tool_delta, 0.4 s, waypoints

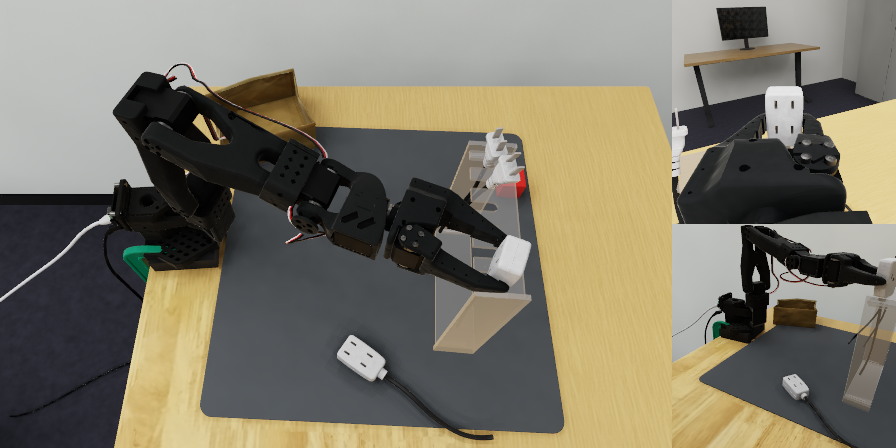R 127 365 151, 92 0 -38, -38 6 -92, 27. Camera 578, 0 89 45, 100 0 0

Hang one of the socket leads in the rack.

R498500476501500500511
